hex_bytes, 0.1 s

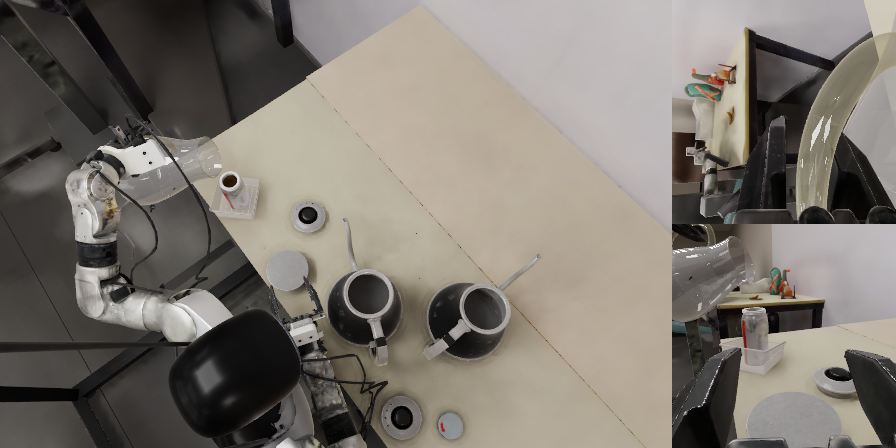R -91 872 200, -32 -19 93, 95 0 32, 60. L -354 743 468, 24 39 89, 25 86 -44, 12. Camera 996, 0 94 35, 100 0 0

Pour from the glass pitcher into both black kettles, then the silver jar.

78A7FF7D47EA7327FE42D79E7F07EF835863734FFF
